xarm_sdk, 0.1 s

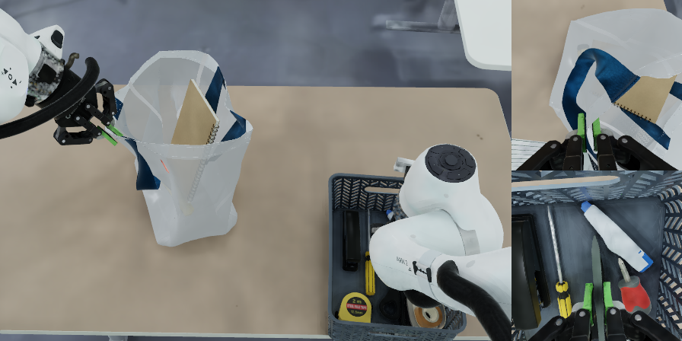R 407 -295 47, 15 -1 -99, -7 -100 0, 9. L 535 230 228, 9 -43 -90, 66 -65 38, 7. Camera -97 -26 1045, 56 0 -83, 0 -100 0
right.set_servo_cartesian([406.7, -294.6, 46.8, -179.8, -8.6, -4.3])
right.set_gripper_position(94)
left.set_servo_cartesian([535.4, 230.4, 227.8, 157.0, 12.8, 39.9])
left.set_gripper_position(77)

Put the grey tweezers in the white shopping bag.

right.set_servo_cartesian([401.8, -286.4, 100.0, -178.9, -8.9, -4.0])
right.set_gripper_position(0)
left.set_servo_cartesian([535.2, 230.4, 227.6, 157.0, 12.8, 39.9])
left.set_gripper_position(0)
